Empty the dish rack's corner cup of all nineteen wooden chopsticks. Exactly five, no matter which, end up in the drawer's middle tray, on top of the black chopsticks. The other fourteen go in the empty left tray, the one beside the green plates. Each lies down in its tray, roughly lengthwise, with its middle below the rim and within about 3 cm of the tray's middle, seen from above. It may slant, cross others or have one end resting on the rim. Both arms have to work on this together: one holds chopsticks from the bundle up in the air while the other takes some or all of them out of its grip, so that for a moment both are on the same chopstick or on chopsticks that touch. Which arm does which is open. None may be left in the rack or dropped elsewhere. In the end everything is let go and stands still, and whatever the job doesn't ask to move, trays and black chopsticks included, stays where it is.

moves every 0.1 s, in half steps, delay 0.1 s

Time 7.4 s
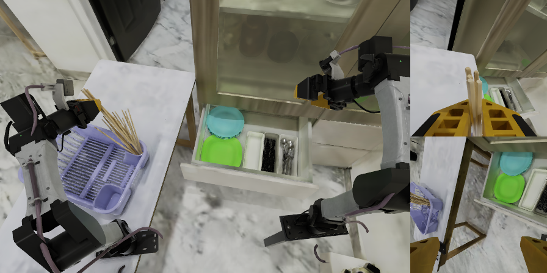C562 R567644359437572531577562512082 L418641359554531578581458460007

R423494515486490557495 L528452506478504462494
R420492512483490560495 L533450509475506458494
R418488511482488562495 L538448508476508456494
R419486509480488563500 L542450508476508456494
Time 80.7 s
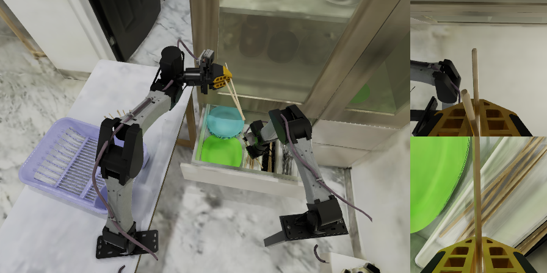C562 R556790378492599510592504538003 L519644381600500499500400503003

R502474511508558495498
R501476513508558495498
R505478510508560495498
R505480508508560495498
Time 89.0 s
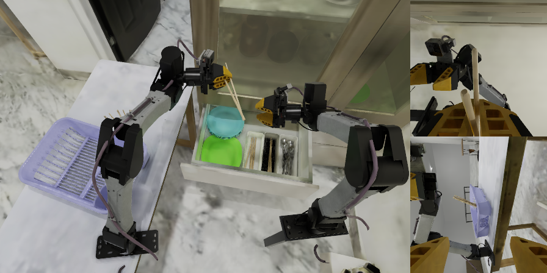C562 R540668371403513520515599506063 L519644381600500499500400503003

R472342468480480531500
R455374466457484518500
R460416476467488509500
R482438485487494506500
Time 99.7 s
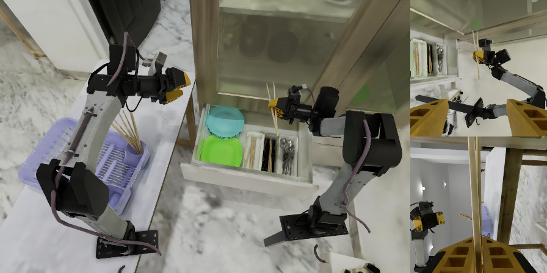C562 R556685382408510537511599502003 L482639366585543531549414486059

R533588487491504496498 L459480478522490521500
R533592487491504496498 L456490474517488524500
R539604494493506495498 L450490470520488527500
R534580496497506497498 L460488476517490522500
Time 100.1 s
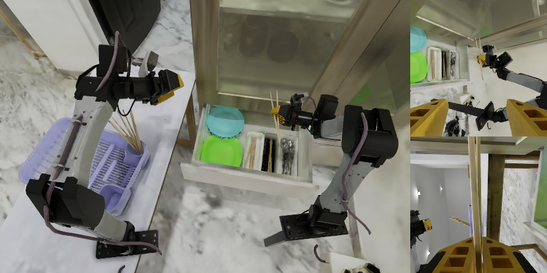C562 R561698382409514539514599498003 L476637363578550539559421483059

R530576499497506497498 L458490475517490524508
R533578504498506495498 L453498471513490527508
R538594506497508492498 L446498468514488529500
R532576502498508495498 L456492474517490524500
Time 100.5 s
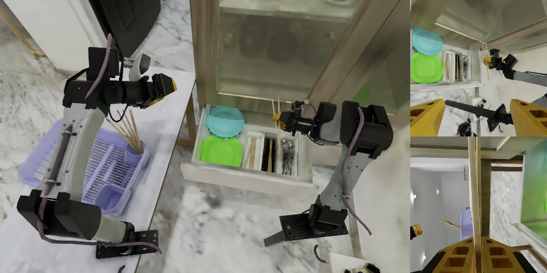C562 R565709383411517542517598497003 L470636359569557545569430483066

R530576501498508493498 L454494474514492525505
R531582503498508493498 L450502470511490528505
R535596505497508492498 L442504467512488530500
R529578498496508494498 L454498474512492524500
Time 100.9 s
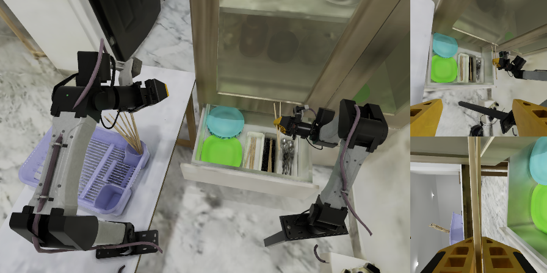C562 R569720384413521545521598496003 L463635355559562551578440484071

R529576498496508494498 L453500471511492526506
R532582502498508495498 L448506467508492529506
R536596501496508494498 L440508462507490533500
R528580494493508495498 L451504470507492526500
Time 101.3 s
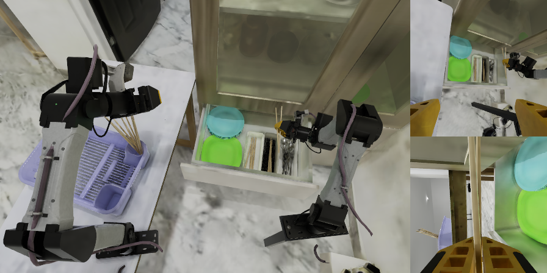C562 R574733386416525548526596496003 L455635350547568556587452486077

R526578493495508496498 L451506472506492528506
R529582496496508494498 L446512468504492529506
R534598496493510495498 L437514463504490534500
R527580491493508497498 L450508470504494527500
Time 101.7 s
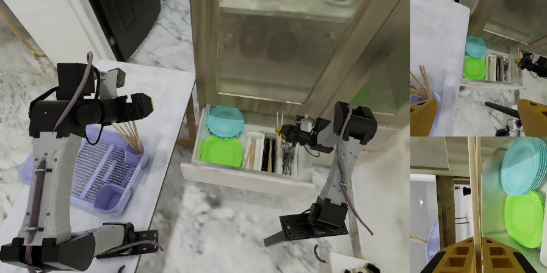C562 R577743388418528551530595495003 L448636346536573558592462489082

R518552488494504500498 L445510466506492530506
R510526487 L440514462502492533506
R508518486 L437514458502490533500
R505518482494502504498 L453508471503494525500
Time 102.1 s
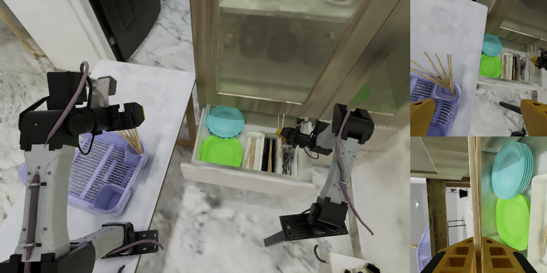C562 R578747388419529551532595496003 L440637341523576560597476493088

R505518482492502503498 L460510476502496522506
R505520481492502505498 L464512477500496522506
R505520481492502505498 L464512475498496521500
R505518482492502505498 L468508477500496517500
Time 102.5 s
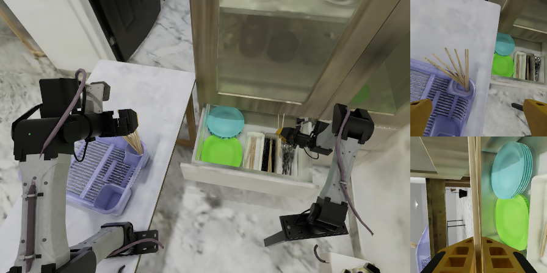C562 R578747388420530551532595495003 L435638338515578561599485495093

R505518482492502505498 L472508478501496515500
R505518482492502505498 L476510480501496513500
R505518482494502504498 L478510481499496513500
R505518482494502504498 L477508482499496513500
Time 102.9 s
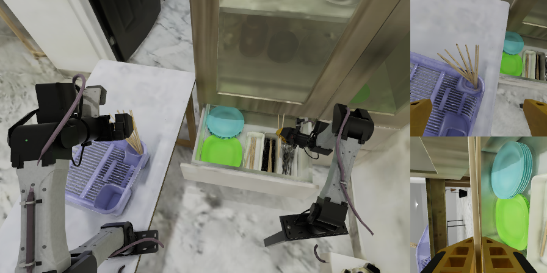C562 R579747388420530551532595495003 L432638336509578562600491497093

R505516482494502504498 L479508483499496513500
R502516484494502504498 L484508485499498508500
R502516484494502504498 L488506487500498506500
R502516484494502504498 L493506491
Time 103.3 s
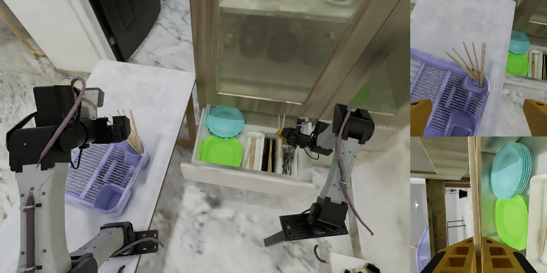C562 R579747388420530552532595495003 L430638335505578562600495498093

R500516483494502504498 L495508492
R500516483494502504498 L495506490
R500514483492502505498 L495506490
R499510485492500505498 L497504492
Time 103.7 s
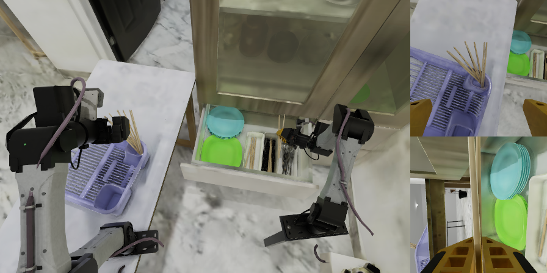C562 R579748388420530552532595495003 L430638335505578562600495498093

R499510485492500505498 L497506492
R499510487494500504498 L497506492
R500508489 L497506492
R500508489 L497504492
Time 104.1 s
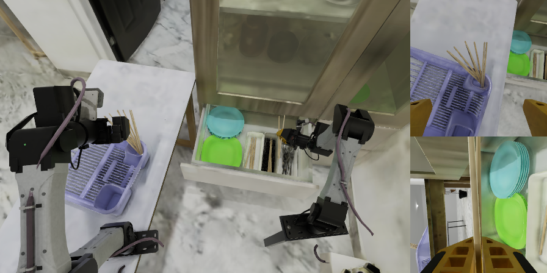C562 R579748387420530552531595494003 L430638335505578562600495498093

R500508489 L497504492
R500508489 L497502492
R500508489 L496504494
R500506489 L498504495
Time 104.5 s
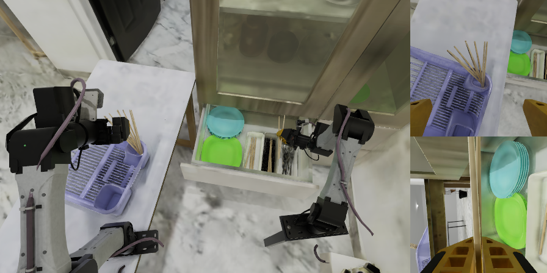C562 R579749387420530552531595493003 L430638334505578562600496498093

R497502490 L498504495
R497500492 L498504495
R496500494 L498504495
R496500494 L498504495
R496500494 L498502495
R496500494 L498502495
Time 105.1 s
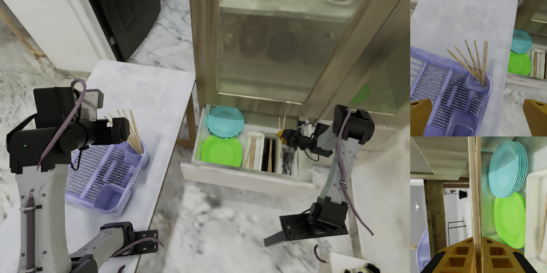C562 R580749387420530552531595492003 L430639334504578562600496498093

R496500494 L497500497
R496500494 L497502497
R496500494
R498502495
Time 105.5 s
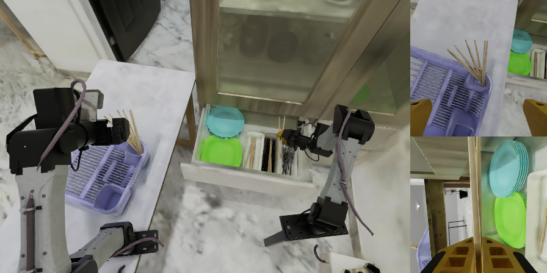C562 R579749387420530552530595493003 L430639334504578562600496498093

R498532493497500497498 L499506513502492505493
R501562492495500490498 L503510527505484510493
R502586494496500483498 L502510539506474511500
R507564503500502483498 L498510532503476508500
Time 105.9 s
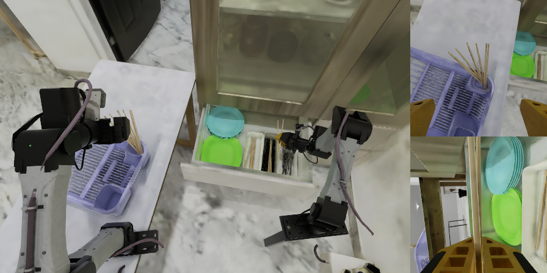C562 R579757384420533550531594489003 L431639337499577564600500501087

R509562510503502475498 L493516536503470510492
R508568512501500470498 L496518543504468512492
R509582510499500465498 L498518549506466513500
R508588507497500458498 L495520558509458516492
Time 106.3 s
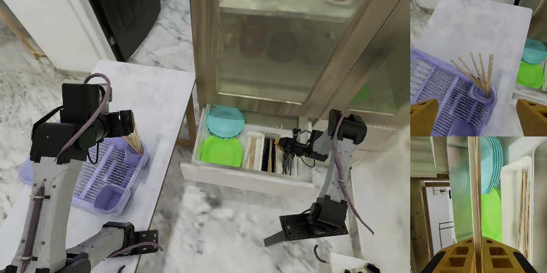C562 R581768384424542550541590487003 L432641343487575565599506512080

R504590506496498449498 L494520564510452519492
R501586509494498444498 L495522569511448521488
R503582510493498440498 L494518571515446523492
R505576508492500439498 L493504572521444523489
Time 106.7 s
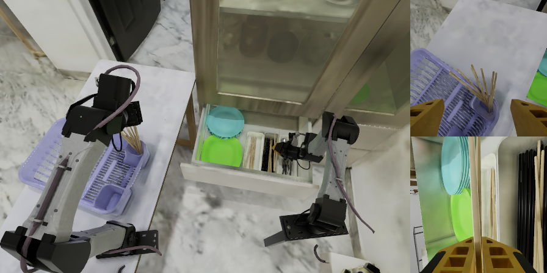C562 R580781383435560547561578485003 L434648353466572561593517531064

R508570507490500438498 L494490575525446523492
R510562508490502438498 L495488573530446522488
R511556511490502438498 L499496570529448524492
R513552511490502438498 L497516540525458518495
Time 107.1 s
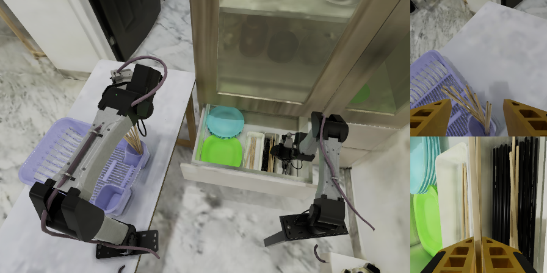C562 R579791382453578542580557482003 L434652365444562554581526553049

R513550511492502437498 L498534512523468513500
R515546510492502437498 L497540490519480507500
R518544509490504436498 L499550480513488505500
R519528512495504453498 L499530485509492504500
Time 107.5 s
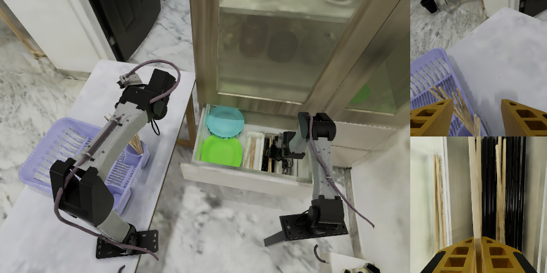C562 R579798382476591535593532481003 L434661365435556551573527563048

R520522514498504456498 L500518483510496502500
R520520514497506458498 L502510484513496501500
R515520512497504458498 L502516479510498502500
R511512511500504468498 L502508488510498502500
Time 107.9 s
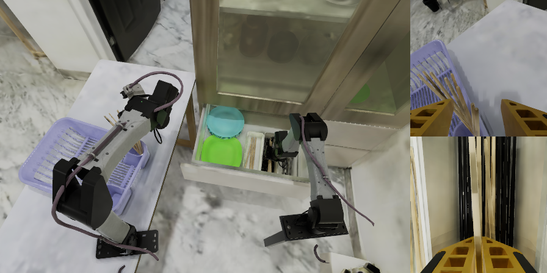C562 R580802382492594532597514481003 L434667362434556550572528564048

R511504511502504477498 L502504490508498501500
R513498511503506486498 L501500492510496502500
R509498510502504490498 L504500491510498502500
R505496510501504492498 L504500491511498500500
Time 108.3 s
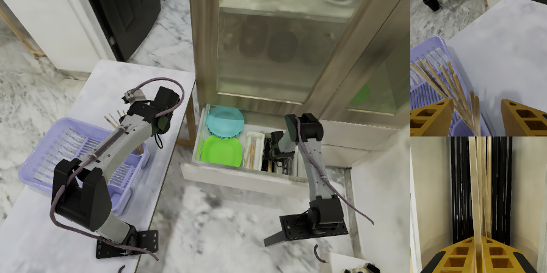C562 R581803382498595532598508481003 L434670361434556550572528564048

R503496510503504493498 L503500493509498499500
R502496511503504493498 L503500493509498499500
R502496511503504493498 L503500493508498501500
R502496511503502493498 L504496495508498501500
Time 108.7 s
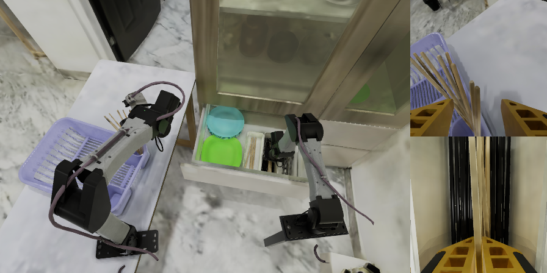C562 R581803382499595531598508480003 L434673359434556550572528564048

R502496511503502493498 L503490497511498500500
R502496511503502493498 L503488499511498500500
R502496511503504493498 L503488499510498502500
R502496511505504493498 L502486501508498501500
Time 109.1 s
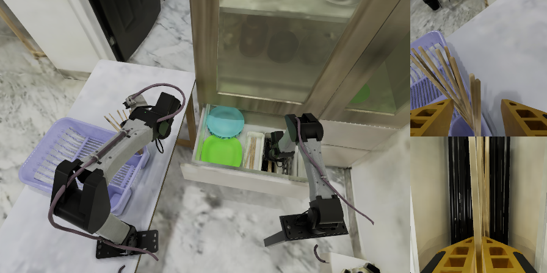C562 R581803382499595531598507480003 L434673359434556550572528564048

R500496511504502495498 L502486501508498501500
R500496511502502494498 L504486501508498501500
R500496511502502494498 L504486501508498501500
R500496511504502495498 L504486501508498501500
R500496511504502495498 L504486501508498501500
R500496511502502494498 L504486501508498501500
R500496511502502494498 L502488501508498501500
R500496511504502495498 L502488501506500500500
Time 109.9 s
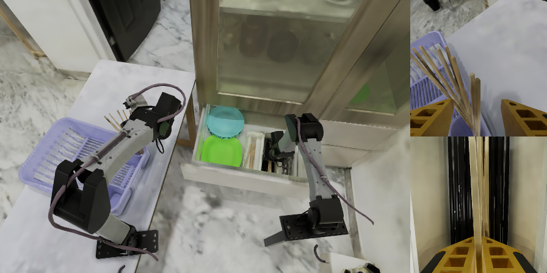C562 R581803382499595531598507480003 L434673359433555550571527565048

R500496511504502495498 L502488501506500500500
R500496511502502494498 L502488501506500500500
R500496511502502494498 L502490501
R500496511504502495498 L502490501
R500496511502502494498 L502490501
R500496511502502494498 L503490499
R500496511504502495498 L503490499
R500496511504502495498 L500492500
R500496511502502494498 L500494500
R500496511502502494498 L500494500
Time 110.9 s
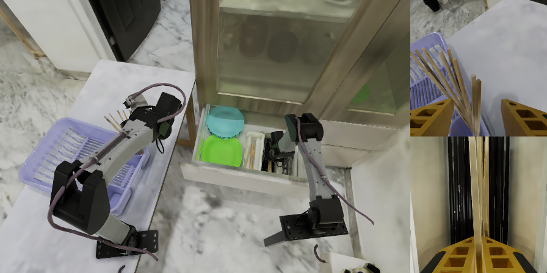C562 R581803382499595531598507480003 L434672359434554551572526565048

R500496511504502495498 L500496500
R500496511504502495498 L500496500
R500496511502502494514 L496494494504498501485
R500496511502502494510 L493492491502498501485
R500496511502502494506 L495492492502498501461
R500496511502502494500 L496494494502498501467
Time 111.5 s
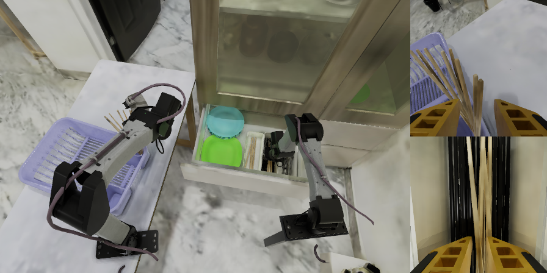C562 R581803382499595531598507480013 L434671359434554552572525565010

R500496511502502494500 L496496494502498501490
R500496511502502494500 L497498497
R500496511502502494500 L497498497
R500496511504502495500 L497498497
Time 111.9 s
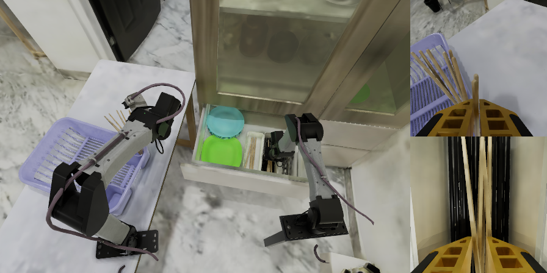C562 R581803382500595532598507480013 L434671359433554552571525565003

R498482521506502496500 L501474503504500500498
R498468532509502499500 L503448510510500497498
R499440530509502499500 L502412522510500497498
R497412529509502499500 L501382535510500495498
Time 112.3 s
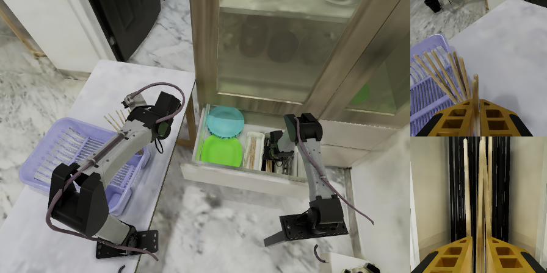C562 R581803383501595532598505481013 L434667359433554552571525565003

R497386529509502499500 L501370541510500495498
R498376533508502501500 L500378543505500498498
R494372521509500514500 L507406542507500488498
R491372507510500525500 L516428541511502476498
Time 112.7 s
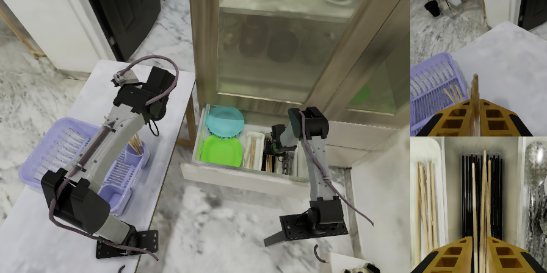C562 R581787385501594534598506481013 L435644364435552556572518567003

R486380497509496538507 L523456530515504467498
R489386496509496544507 L527474523517504462498
R491410496506496539500 L524494516513502466498
R483412493507492542505 L524484516517502462498
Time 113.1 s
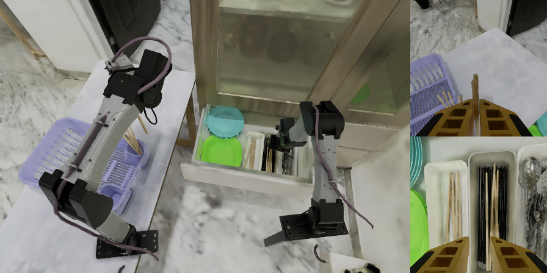C562 R580772384485592536595523481019 L438639367444557560574503567003

R478404489509490544505 L525474514522500459498
R482412491509492538500 L520468510523500464498
R484404498510492540505 L522464509523502462498
R481398493511490543505 L527462508525504458498
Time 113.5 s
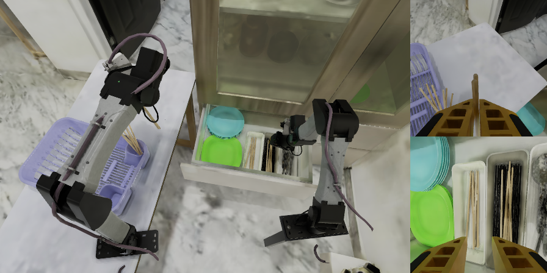C562 R578761383468587537590540483026 L441638368453560565574486566003

R484408492509490538500 L522470509521504463498
R481402493511490539505 L528476506516506463498
R476396491512490541505 L529482507513510462498
R476400489511490539500 L531486508509510465498
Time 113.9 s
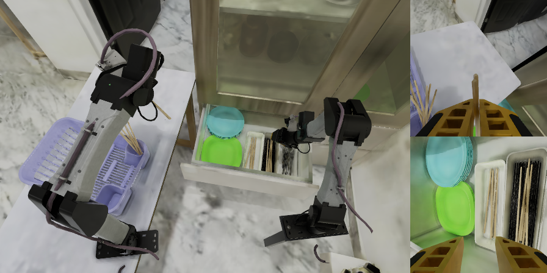C562 R576750381452580536582556485033 L445633369465560572571466562003

R476394489513490539505 L533490509507514464498
R473390485510488540505 L538490508507516464498
R472388483510488540500 L539490509507520466498
R471384487513490539505 L543496506502522467498
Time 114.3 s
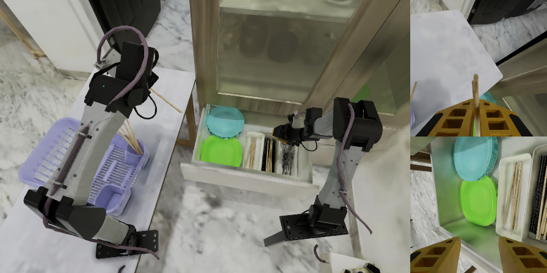C562 R573737379437570535571569488037 L449631370480560577568452555003

R467382485513490537505 L545500507499526470498
R467384481509490538500 L547502507499528470498
R476410484507492531500 L536502506498522478498
R475412486508492529505 L537502504498524478498
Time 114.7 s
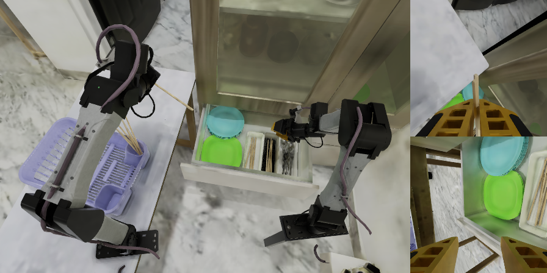C562 R568723377426559533560580492042 L455631372496562578567443548003

R473404485506492528505 L539498504498526478498
R468388488507492531500 L545498507499530476498
R476404495511494526500 L537498504498524482498
R474404496510492525500 L539500504498526482498
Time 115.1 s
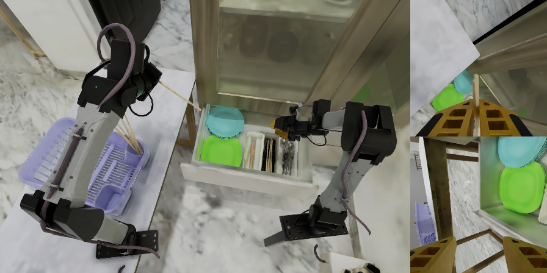C562 R564712375419550530550586493046 L460631372511562578565436542003

R468400490506490528500 L541500505499528480498
R460384493508490529500 L546500509498532478498
R469396503514492525500 L536506506498526484498
R466394500512492524508 L540508507496528481498
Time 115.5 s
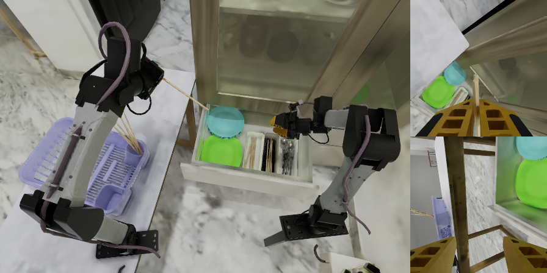C562 R560703373414542527542590494046 L464630373524560576562430535003

R466392493507490526508 L544512508496530481498
R459382490506488528500 L550516511495534479498
R469398497510490523500 L541520510495528485498
R468396494510490525500 L543524510493528484498
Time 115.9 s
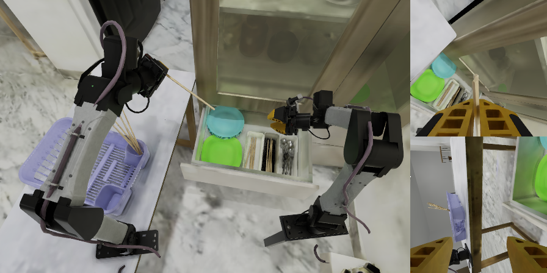C562 R555692372409534524534594495054 L469629373537556574559424528003

R466394489506490528500 L547526512494530483498
R459380484506488530500 L551526513493534480498
R468396488505490526500 L541526510493528484498
R471396487505490526508 L543526510494528483498
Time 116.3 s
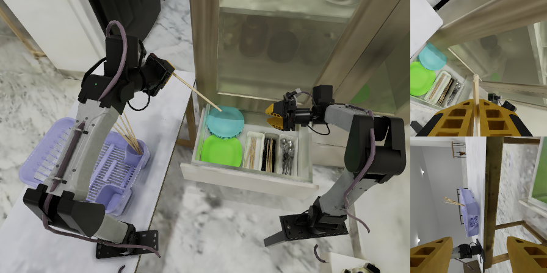C562 R550681371405525520525597496054 L475630374550553569555420523003

R469394486504490527508 L546524509495530481498
R461382478502488529500 L550528509493532478498
R468406471492488525500 L540530507491526484498
R470422461482488525500 L541530505491528484498
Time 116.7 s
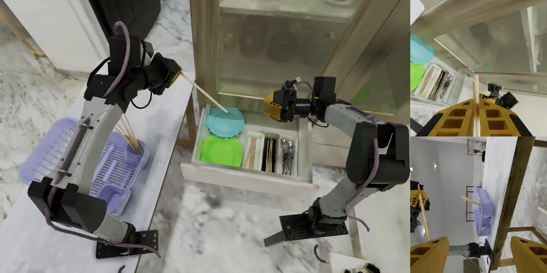C562 R546666372403514519515599506062 L480631375561548562551415516003

R470428462482488525500 L544526508493530480498
R463418458475486525500 L550528509492532476498
R472440455464486520500 L538532506490526481498
R469448464459488512500 L540534503488526480498
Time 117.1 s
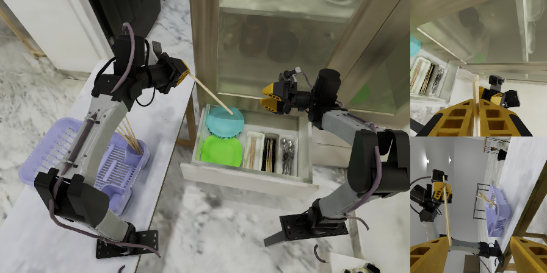C562 R541653371401501515504599515062 L486632377572542555545411510003

R464446475463492507500 L545528505491528479498
R456422485481494505500 L552532505490532477498
R471420493 L540534501489528483498
R487438495 L549538500487532478498
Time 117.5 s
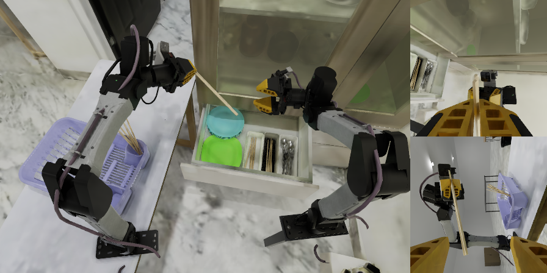C562 R535648369400501510500600497062 L492634378581536547537407506003

R497462492 L563534503491540473498
R498470493 L574540503489546468498
R498470493 L581552497483552467498
R499470491506500500500 L559544486481540478498
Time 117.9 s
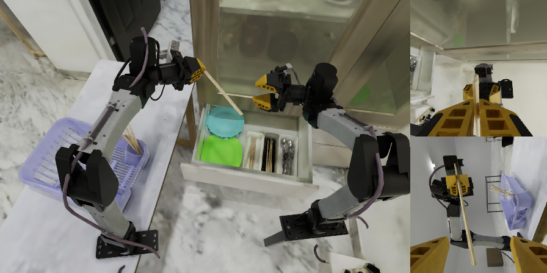C562 R534647369401500511500600495062 L500636382591521535524403498003

R497470490508500501500 L554540482480538479498
R497468490511500500500 L551524485487536478498
R499468491513500501500 L552530488486538480498
R499466491513500501500 L537538488484530487498
